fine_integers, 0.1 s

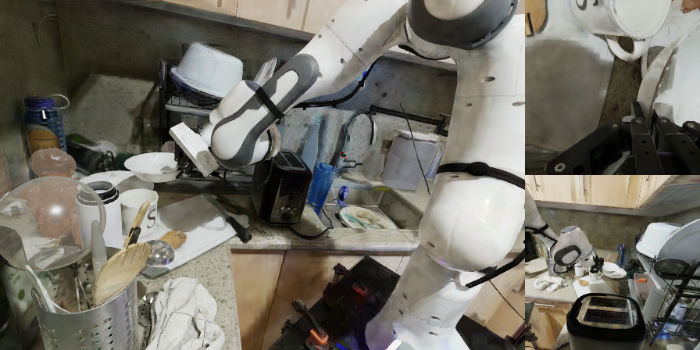R 638 158 148, 55 21 -80, 75 29 59, 7. Camera 27 531 487, 58 -71 -40, -71 -68 17
63833,15849,14812,15190,22185,7281,701

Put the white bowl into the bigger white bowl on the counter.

69383,17485,15278,14365,22597,7735,17
